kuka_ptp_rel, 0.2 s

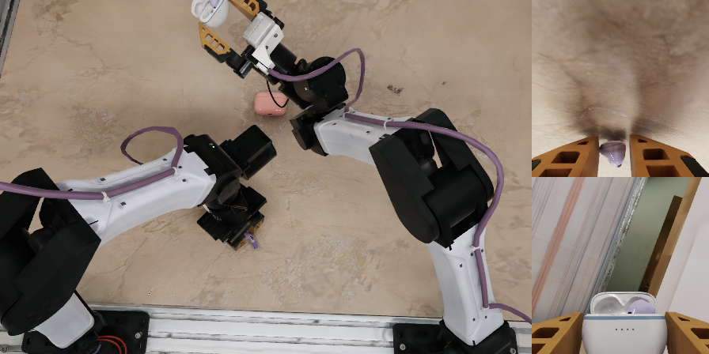R joints 36 134 81 80 -22 -12, 453 101 245, 45 79 42, 73 -59 35, 49. L joints -45 103 60 -47 21 -96, 171 50 14, -25 -24 -94, 76 -65 -3, 15. Camera 18 16 802, 31 0 -95, 4 -100 1

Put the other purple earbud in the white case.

R: GRIP(42.1)
L: PTP_REL {A1 0.11, A2 -0.94, A3 2.32, A4 -2.75, A5 0.05, A6 0.14}
L: GRIP(11.5)
